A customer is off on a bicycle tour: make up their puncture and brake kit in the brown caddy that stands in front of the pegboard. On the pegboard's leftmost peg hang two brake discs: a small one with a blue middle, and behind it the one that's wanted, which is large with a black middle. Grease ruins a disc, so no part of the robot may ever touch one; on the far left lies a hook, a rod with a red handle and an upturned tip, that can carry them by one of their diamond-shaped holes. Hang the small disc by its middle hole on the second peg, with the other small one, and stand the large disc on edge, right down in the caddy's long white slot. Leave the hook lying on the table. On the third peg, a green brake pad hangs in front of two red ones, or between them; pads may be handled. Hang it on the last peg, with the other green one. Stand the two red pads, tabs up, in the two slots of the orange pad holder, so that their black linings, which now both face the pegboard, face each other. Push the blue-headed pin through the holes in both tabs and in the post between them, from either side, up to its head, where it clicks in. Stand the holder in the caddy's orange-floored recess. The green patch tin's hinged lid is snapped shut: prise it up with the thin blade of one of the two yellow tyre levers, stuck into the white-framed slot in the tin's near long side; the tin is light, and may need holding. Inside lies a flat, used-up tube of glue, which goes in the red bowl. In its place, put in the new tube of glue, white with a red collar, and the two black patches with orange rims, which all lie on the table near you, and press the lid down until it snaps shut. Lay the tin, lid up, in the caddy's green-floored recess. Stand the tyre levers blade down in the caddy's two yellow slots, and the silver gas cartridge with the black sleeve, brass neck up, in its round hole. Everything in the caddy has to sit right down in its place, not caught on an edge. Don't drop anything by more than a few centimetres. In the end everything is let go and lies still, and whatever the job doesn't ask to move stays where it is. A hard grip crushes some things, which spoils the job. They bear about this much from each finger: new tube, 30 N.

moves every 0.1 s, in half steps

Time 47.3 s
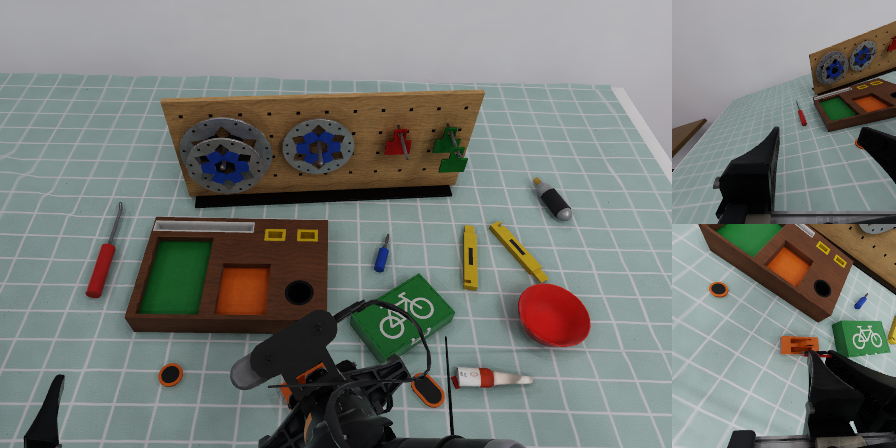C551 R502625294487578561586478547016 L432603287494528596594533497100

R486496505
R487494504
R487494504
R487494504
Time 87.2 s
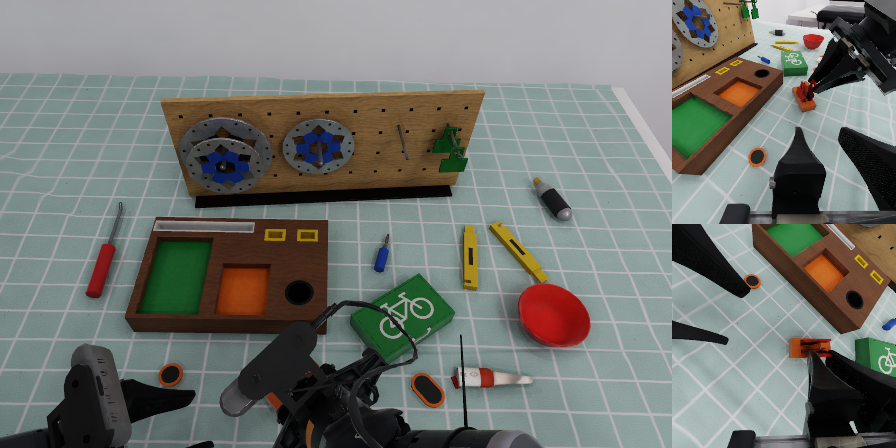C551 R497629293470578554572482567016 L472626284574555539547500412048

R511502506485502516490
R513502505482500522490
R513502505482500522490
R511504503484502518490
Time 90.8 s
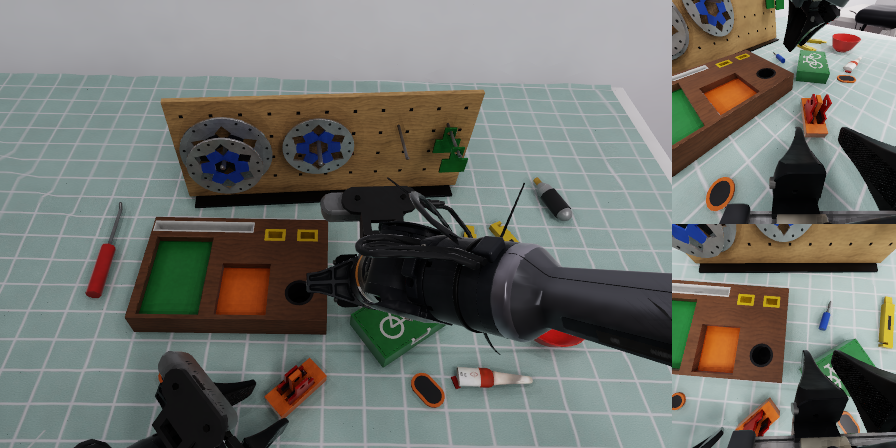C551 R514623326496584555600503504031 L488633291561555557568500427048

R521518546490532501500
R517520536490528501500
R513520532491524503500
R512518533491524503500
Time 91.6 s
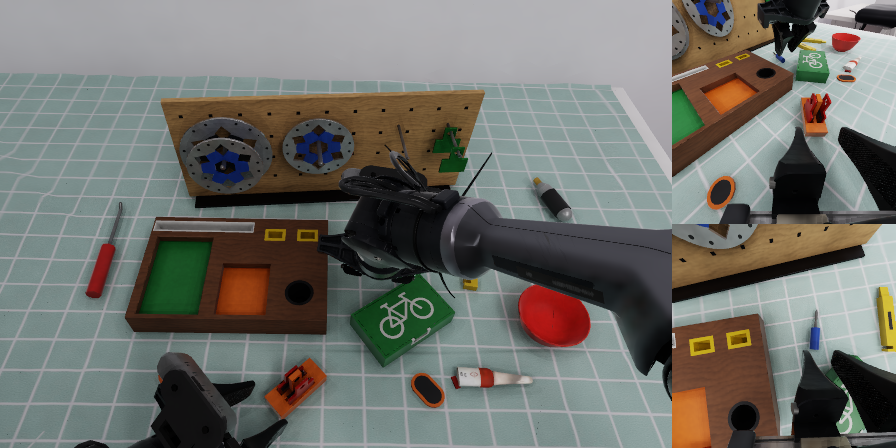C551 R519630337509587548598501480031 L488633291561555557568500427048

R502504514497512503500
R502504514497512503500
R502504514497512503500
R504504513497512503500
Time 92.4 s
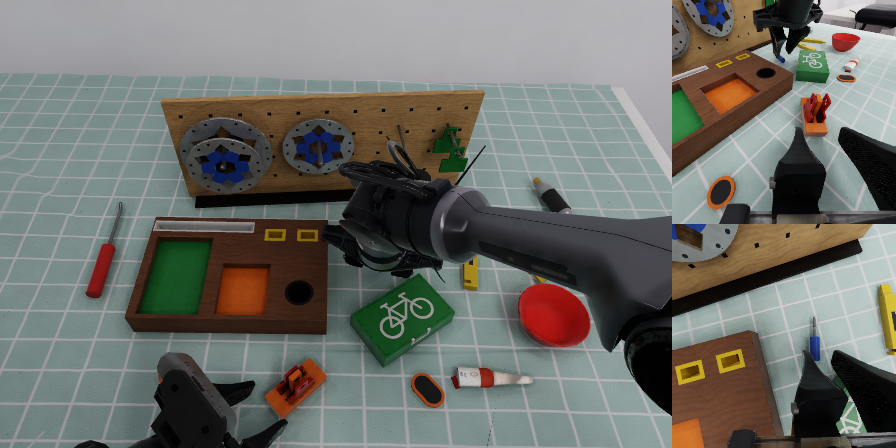C551 R520632340512589545596501472031 L488633291561555557568500427048

R497496500
R497496500
R497496500
hold
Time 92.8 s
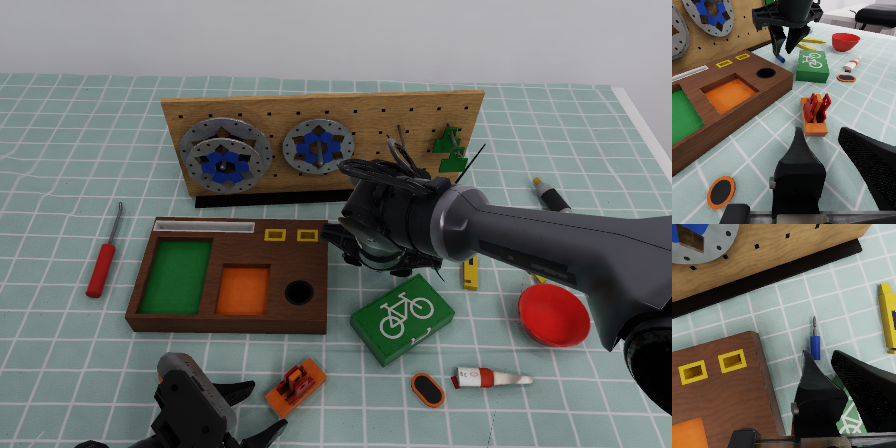C551 R520631340512589544596501472031 L488633291561555557568500427048

hold
hold
hold
R498504507503496500500 L511500509503498497500
R499510514504494499500 L519498518
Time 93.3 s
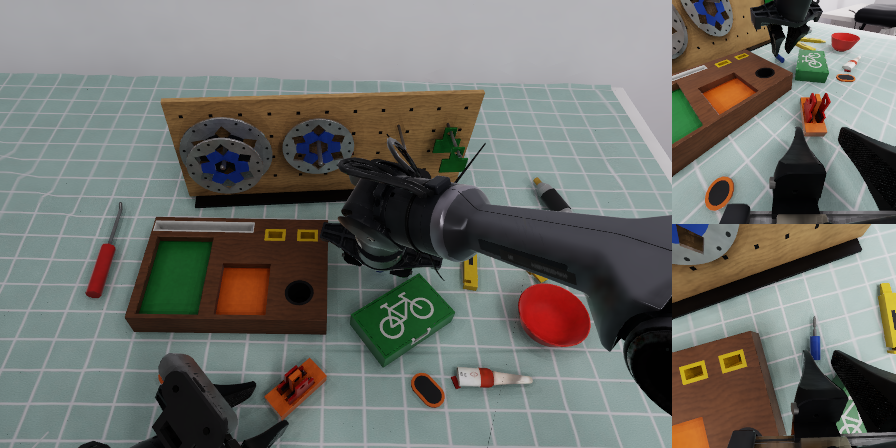C551 R520632340512589544596501471031 L488634291562555557568500426048

R498510513503494500500 L516498518
R499514517503496500500 L519500520
R498514518506496500500 L516508518
R497512517506496500500 L516508518
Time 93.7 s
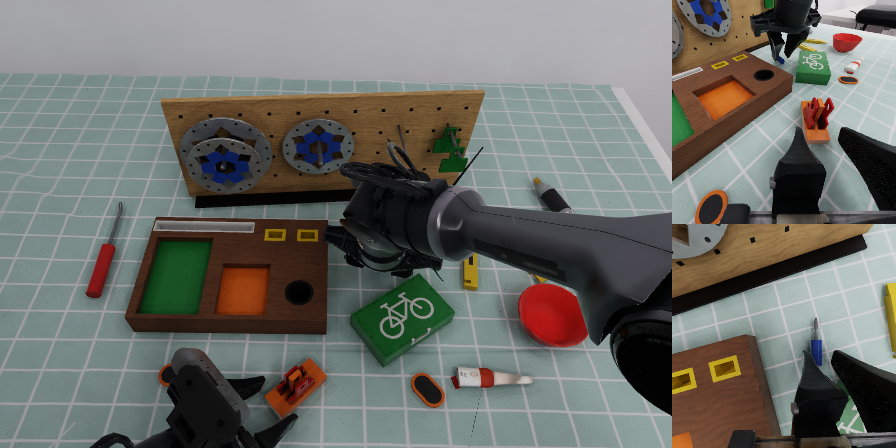C551 R521634342512589544596500472031 L490635293562554557568500427048

R497510517504496502500 L516506518503498497500
R498512515 L516504518
R498510515 L514502515
R498506507501500501494 L505502509
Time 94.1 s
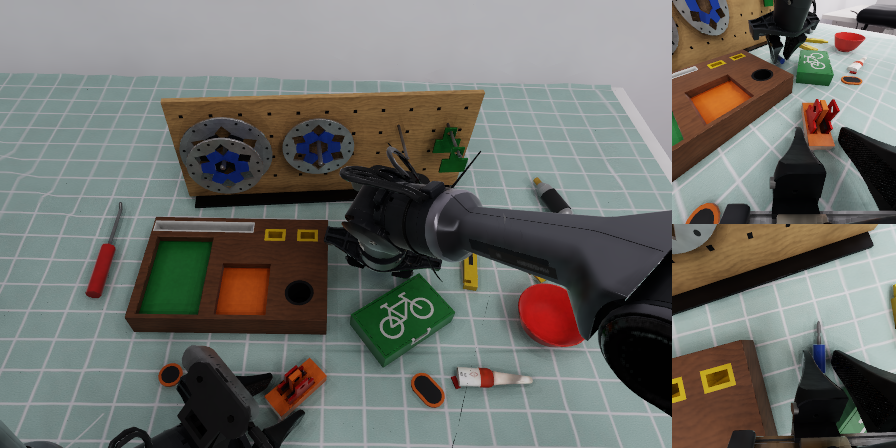C551 R521637343512589544596500472030 L492636294562554558568500427048

R499504501501500501494 L499502501500500500500
R499500499 L497502500
L497502500499500501493
L497502500499498501493
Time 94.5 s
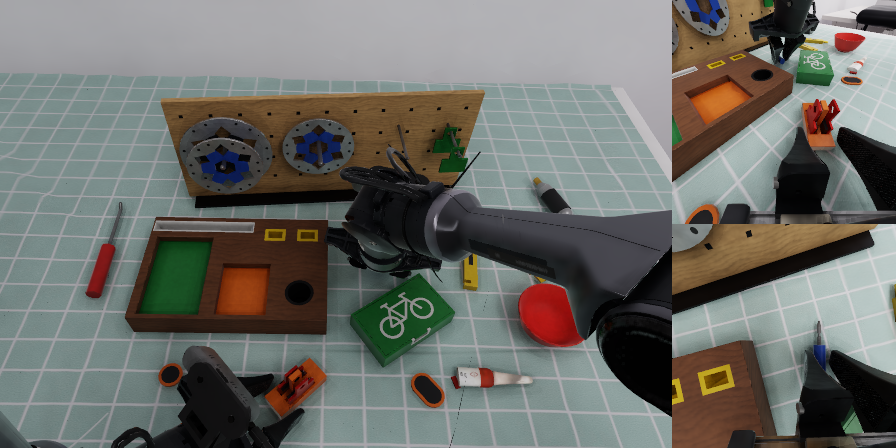C551 R521637343512589544596500472026 L492636294562553558568501427043

hold
L496502501
L497502500
hold
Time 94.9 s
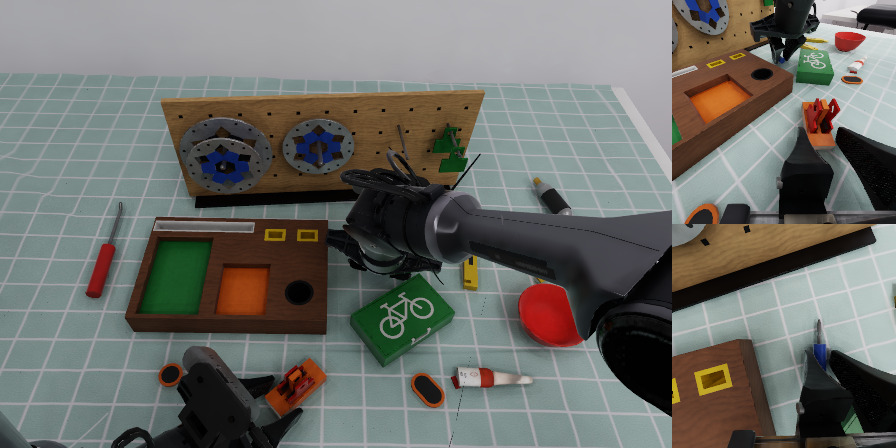C551 R521637343512589544596501472026 L492636294562554558568501427042

R497496503500500500494
R499496501500500500494
R499496501
R499496501
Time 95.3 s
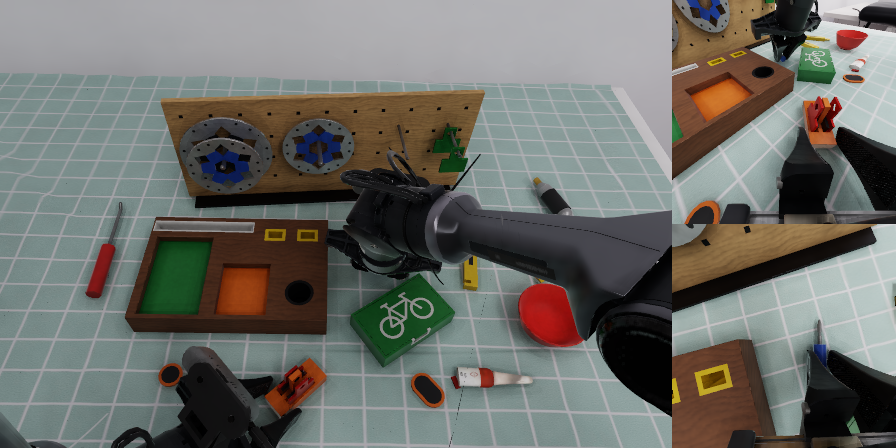C551 R521637343512589544596501472020 L492637294561554558568501427042

hold
hold
R499498501500500500480 L500500500500500500460
R497500500500500500480 L500500500500500500460
R499500499500500500488 L500500500500500500471
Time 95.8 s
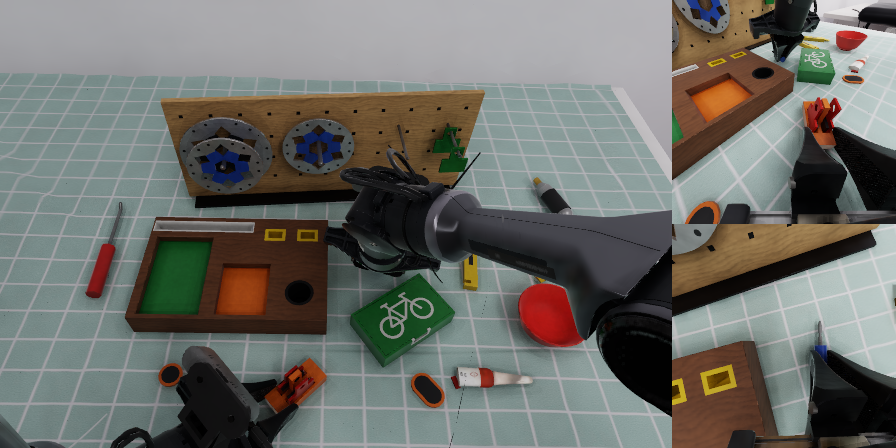C551 R521637343512589545596501472013 L492636294561554558568501427029

R499500499500500500488 L500500500500500500471
R499502499500500500488 L500500500500500500471
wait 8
R502486487499498499490
R502470473496496498490
R503456456496492498490
R503450445496490501490
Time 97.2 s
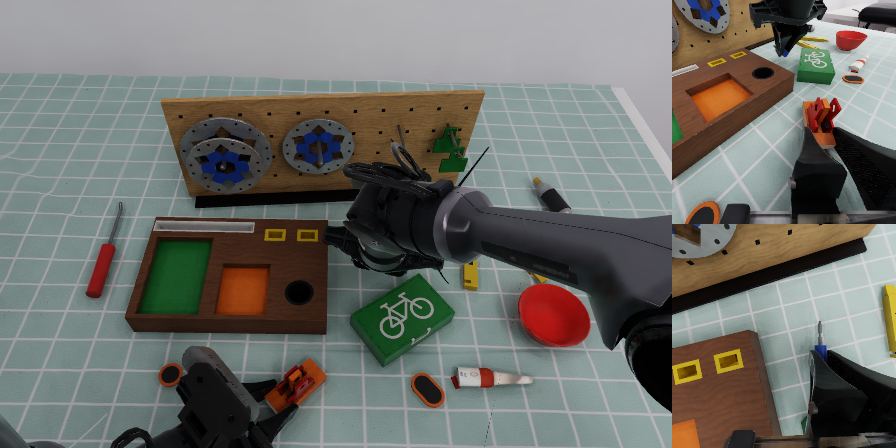C551 R520632339510589545597502475013 L492636294561554558568501427029

R501458431490484504490
R499466419484478507490
R494480421478470512490
R488488426475464518490
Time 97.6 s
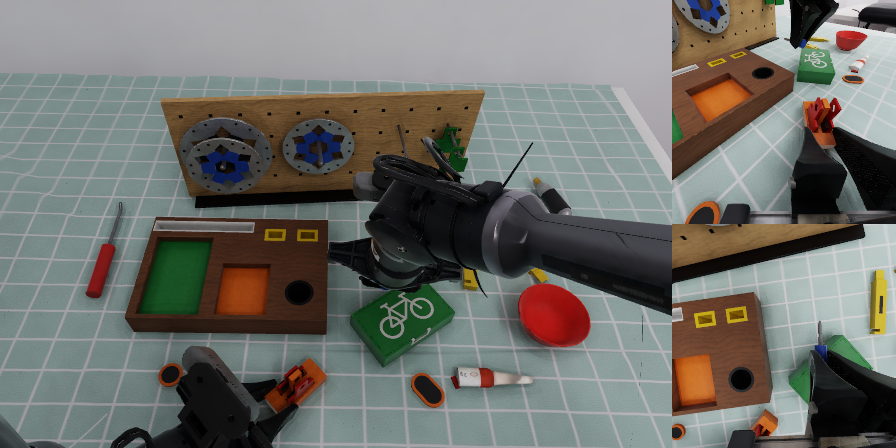C551 R520625327501593538599504487013 L492636294561554558568501427029

R485496432474462522490
R481496436476462525490
R480498437482462528490
R478498438485462528490
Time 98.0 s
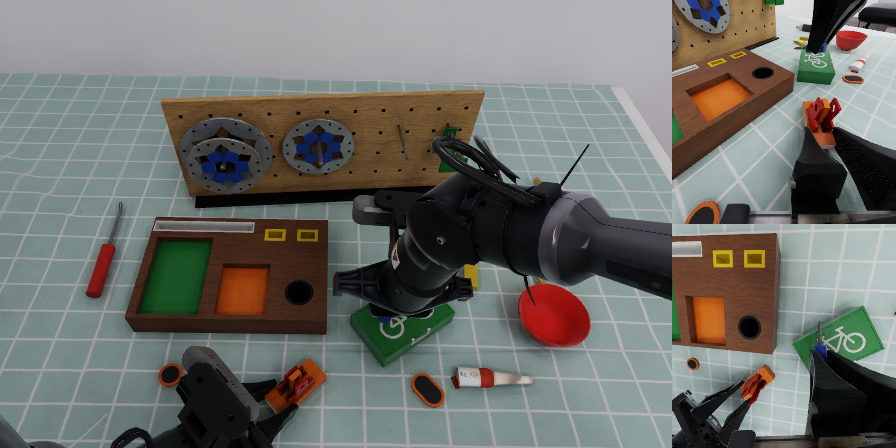C551 R518625315483596522599516507013 L492636294561554558568501427029

R478498438489464529490
R477498440492466532490
R477498440495468532490
R477498443499470531490
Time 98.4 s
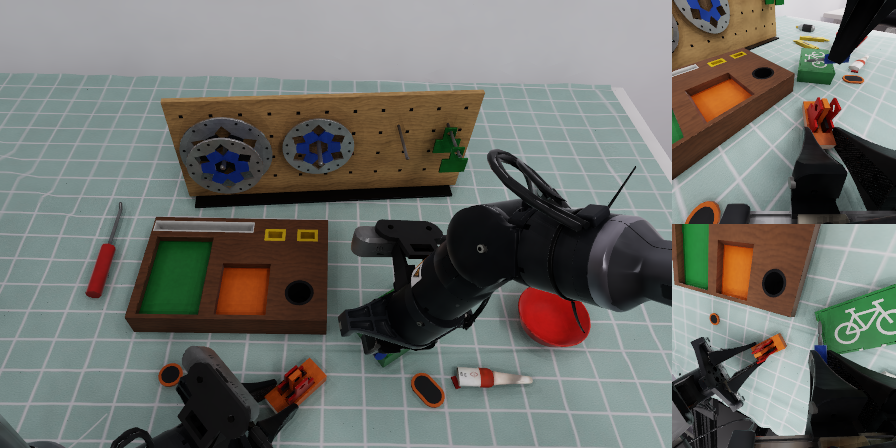C551 R516624304464593510591533524013 L492636294561554558568501427029

R478498444503472530490
R482500446505474528490
R483502447506476527490
R483504447509478524490
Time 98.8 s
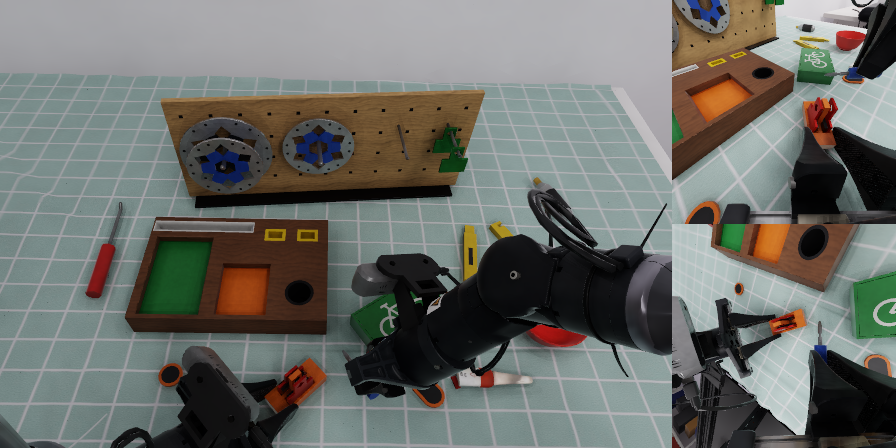C551 R513625293449586504580546538013 L492636294561554558568501427029

R483506447512478522490
R485508449513480520490
R489506464511486515490
R490506471511488512490
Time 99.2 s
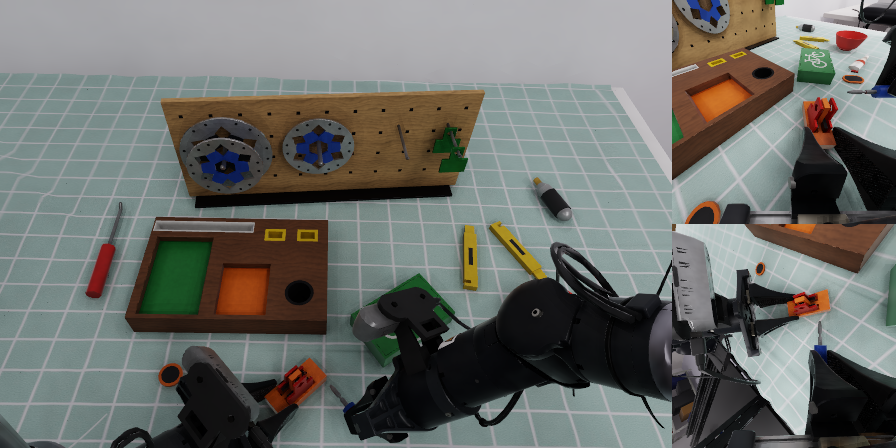C551 R511626285440580501570552549013 L492636294561554558568501427029

R491508476511490509490
R494510476511490509490
R496506484508494506490
R490506493506494503490
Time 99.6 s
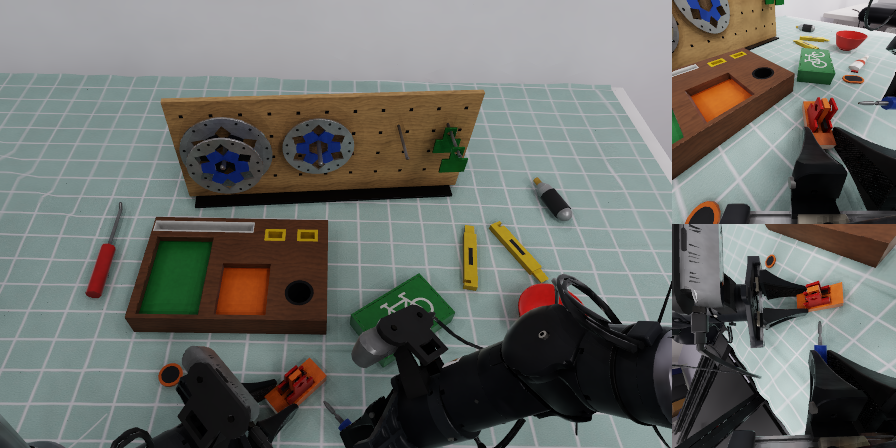C551 R510627281437578502565551555013 L492636294561554558568501427029

R487506501504496502490
R487506504504496502490
R485506511
R484504515
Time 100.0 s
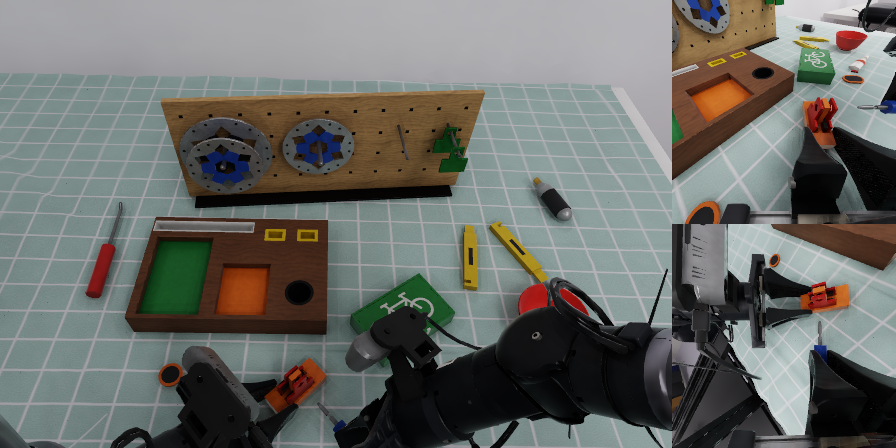C551 R509628281436577502564551558013 L492636294561554558568501427029

R484502518
R487502515
R493504510
R497506506
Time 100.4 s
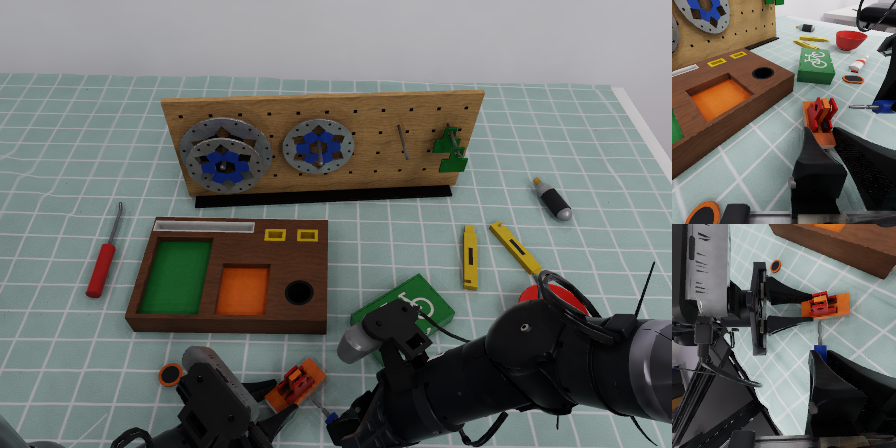C551 R507627283436577502563551558013 L492636294561554558568501427029

R498506504
R498504504
R500504506
R498504504
R498502504
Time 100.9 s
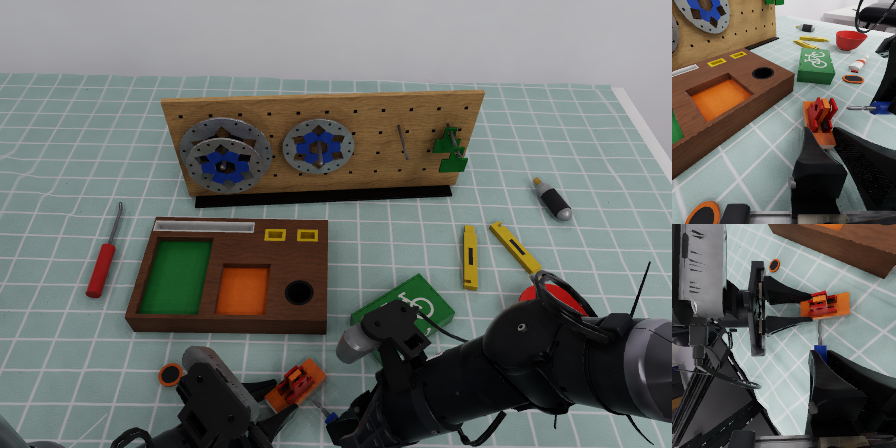C551 R507628283436577502564551558013 L492636294561554558568501427029

hold
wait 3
R499498501
R498498504499500501490
R496498507
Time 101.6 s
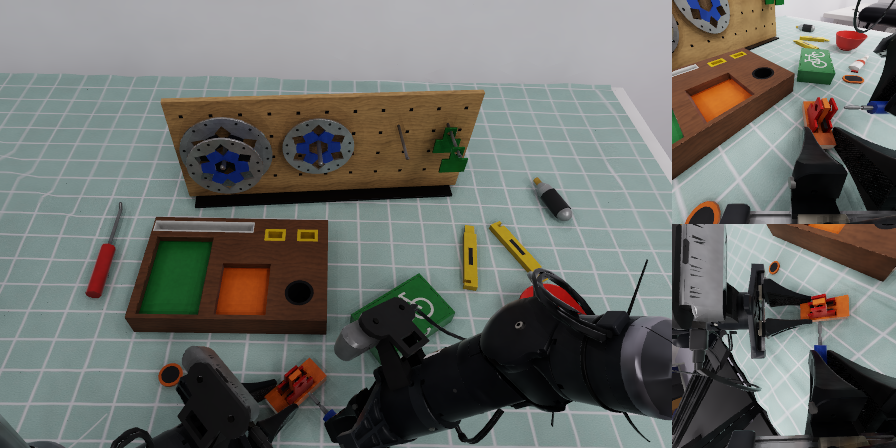C551 R506628284436577503564551558013 L492636294561554558568501427029

R494498508
R493498510
R493498510
R491500508
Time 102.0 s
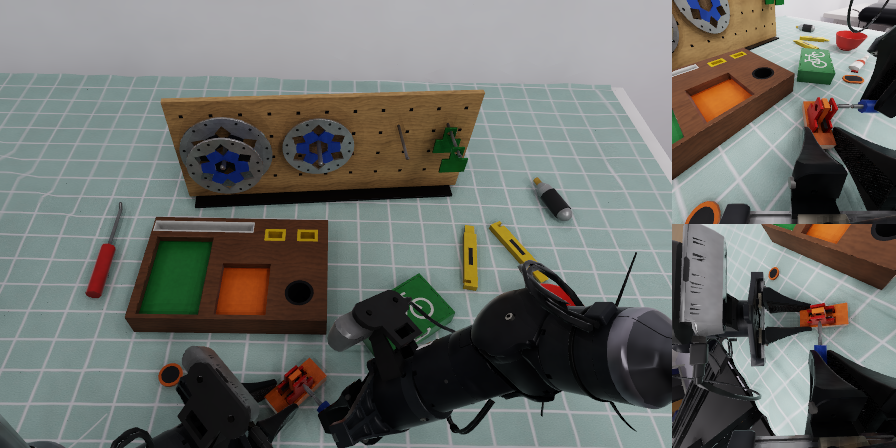C551 R505628286436577503564551557013 L492636294561554558568501427029

R493500507
R493500507
R491498505
R490498507
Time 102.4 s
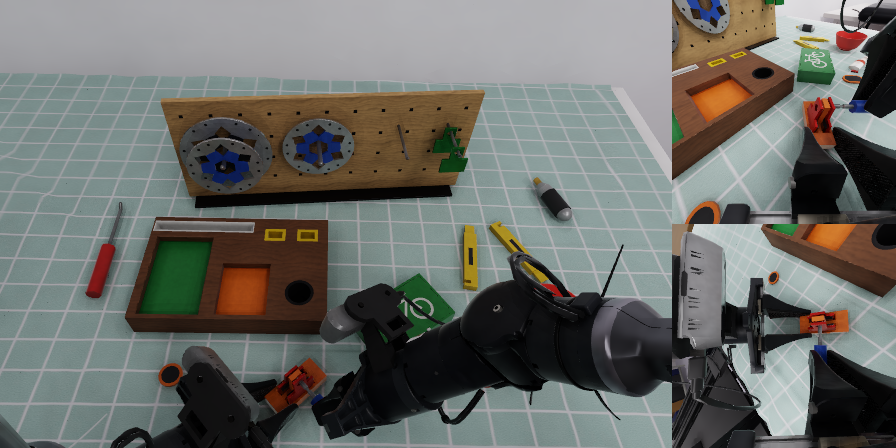C551 R503628288436577503564551557013 L492636294561554558569501427029

R490498507
R488498505
R488498505499496501490
R487498507
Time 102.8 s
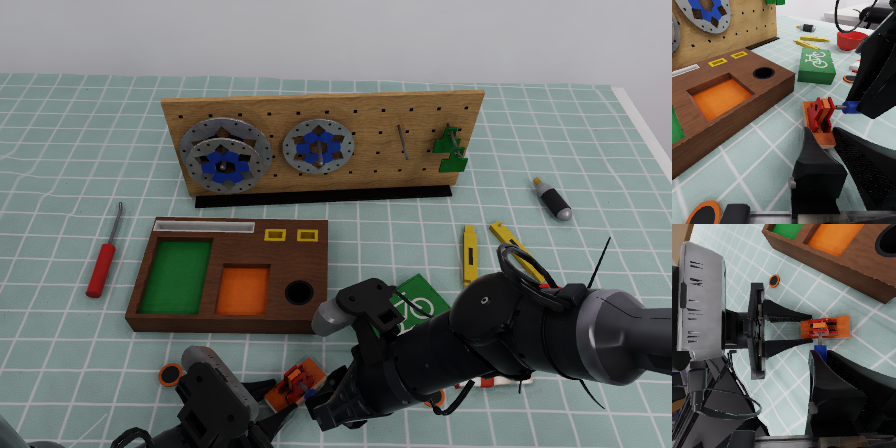C551 R501628289436577503564551558013 L492636294561554558569501427029

R486498505
R490498504
R491498503
R494498503
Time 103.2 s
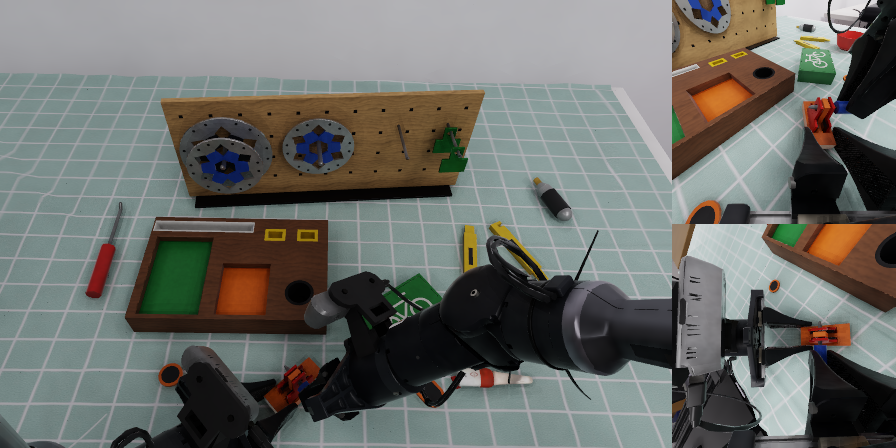C551 R499628291436577503564551557013 L492636294561554558569501427029

R499500501500498500490
hold
hold
hold
hold
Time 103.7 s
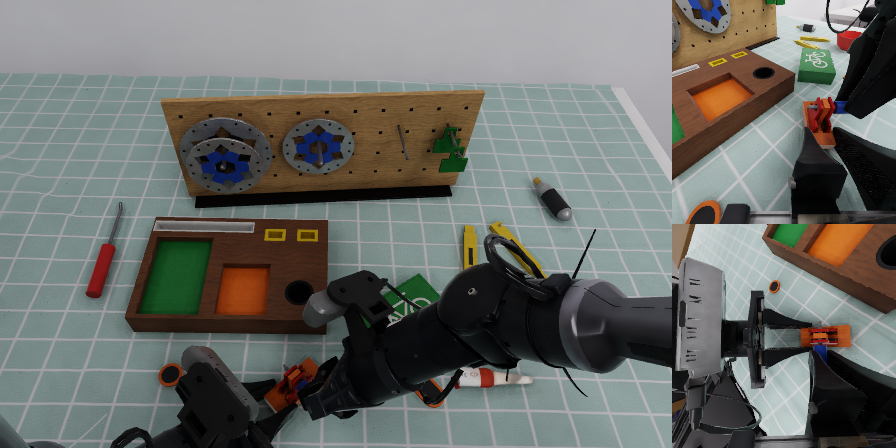C551 R499628291436577503564551558013 L492636294561554558569501427029

R501500499500498500517
R501500499500498500517
R501500499500498500513
hold
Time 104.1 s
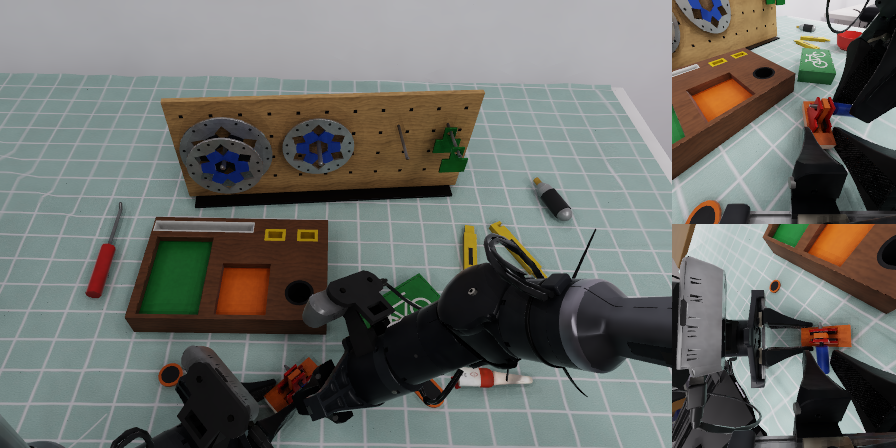C551 R499628291436576502563551558029 L492636294561554558569501427029

hold
hold
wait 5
R513488496
R524474494499502499500
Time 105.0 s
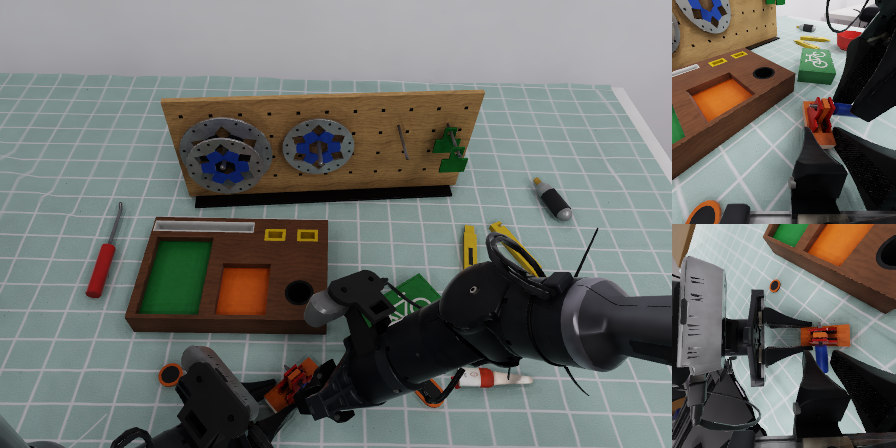C551 R500627291436576502563551559030 L492636294561554558569501427029

R534468501499504496500
R535468508499508493500
R547480524501516486500 L501486504
R554486537501522480500 L504472507503500500490
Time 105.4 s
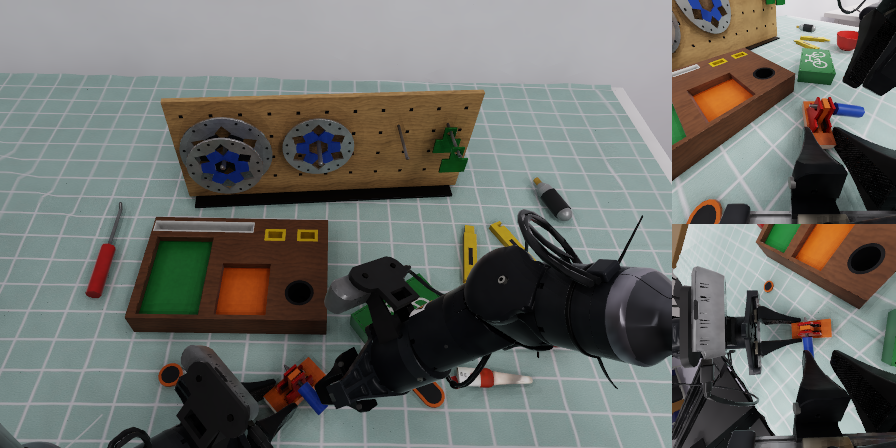C551 R506624293440580505568548556030 L491636294561555558569501427029

R559490552505530476507 L498462513507494502490
R562492560507534475507 L495456518513490502490
R563492564509536475500 L488450531517480503490
R561492569514538476500 L483444540521474505490
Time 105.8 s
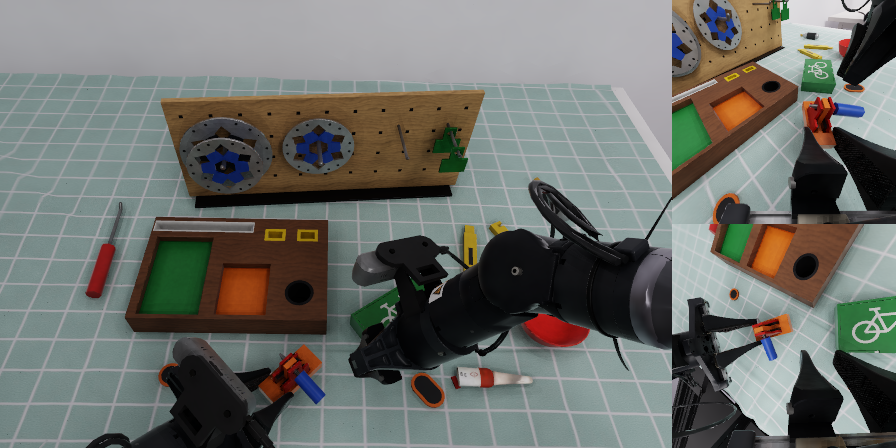C551 R516624301455588514582535545036 L490629296556552564572507431029

R561490572518540478500 L479444547517466503490
R561490572519540479500 L474448551513460502490
R560490573520540484500 L471458554506456500490
R558490574522540485500 L468466557500452500490
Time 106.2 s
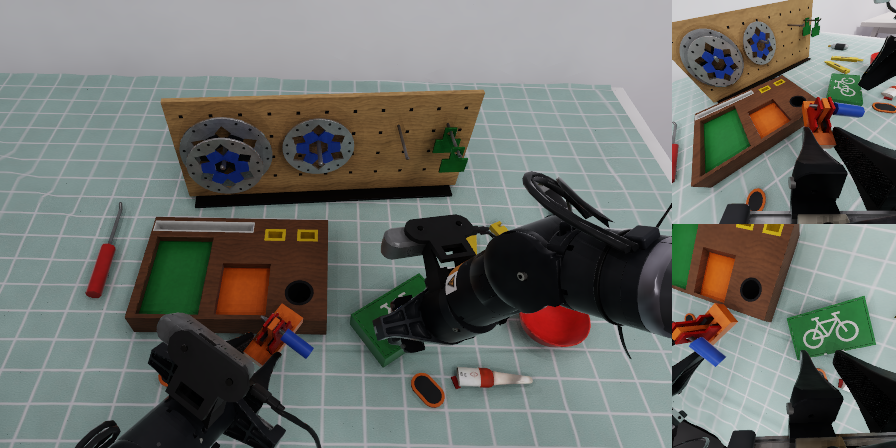C551 R527625311473592528594519529036 L486622304540549578585513448029

R557490573523540487500 L470478556493452498490
R557494573524540488500 L471484554489452497490
R555500571523538489500 L473490550486452494490
R555506571523536489500 L473494550482454492490
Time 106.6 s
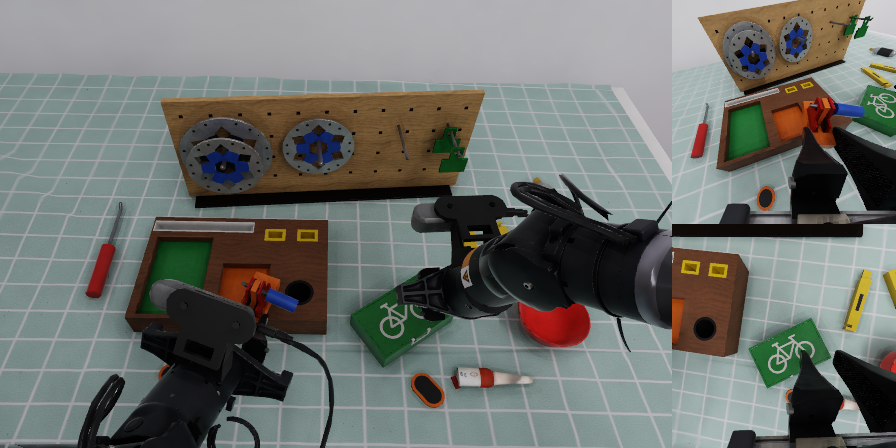C551 R537625321490590543599506510036 L481619312520553583595509471029

R553512568523534492500 L470500547481454491490
R549514564520530495500 L474506543481458491490
R529510546516520499500 L483508529485472492490
R523510536513516502500 L489512521489480494490
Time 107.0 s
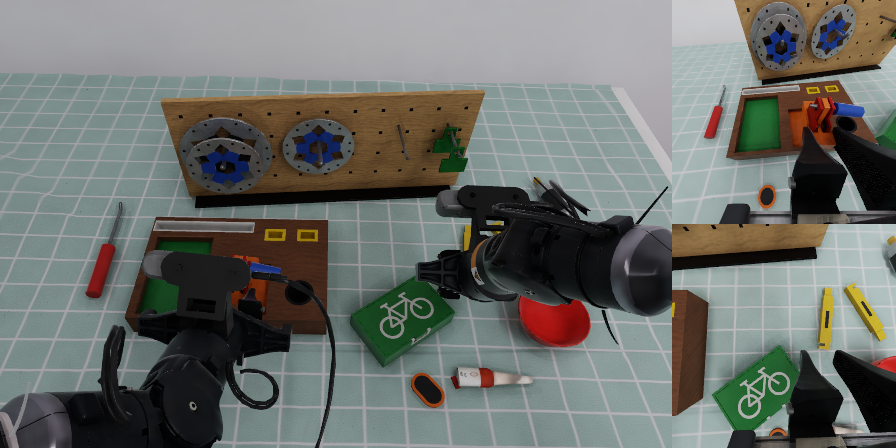C551 R546628330503586551600500495036 L477620317505560580600503491029

R517510533513514502500 L494512517492486494490
R519512532511514503500 L497512517493488496490
R516512526508512503500 L498510515496490496490
R508508517506506503500 L500508511497494497490
